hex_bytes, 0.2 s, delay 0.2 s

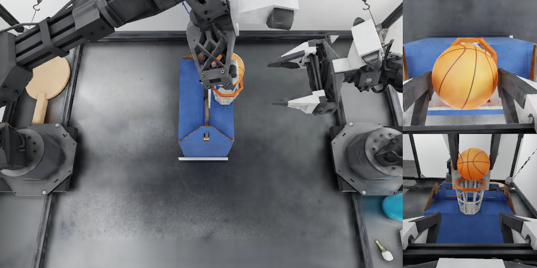R 153 448 248, -98 19 -4, -4 -1 100, 80. L 46 399 250, 29 96 1, 1 0 -100, 63. Camera 688, -1 96 29, 100 1 0

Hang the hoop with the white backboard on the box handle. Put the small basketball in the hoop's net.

8008008008008008000007F88038037FE7F27FE679
